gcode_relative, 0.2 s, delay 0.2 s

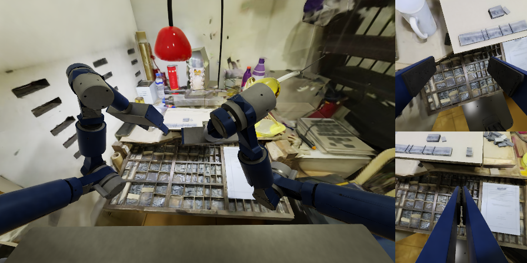R 479 -28 142, 63 5 -77, 7 -100 0, 1. L 543 174 150, 46 -22 -86, -32 -94 7, 85. Base. Head 0 42. Camera 113 -2 513, 75 0 -66, -1 -100 -1

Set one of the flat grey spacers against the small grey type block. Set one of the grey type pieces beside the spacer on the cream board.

T1 G91 G1 X7.5 Y1.2 Z8.2 A-0.1 B-0.3 C0.8 S0.0
T2 G91 G1 X-5.5 Y8.3 Z-1.7 A0.8 B0.9 C3.0 S86.0
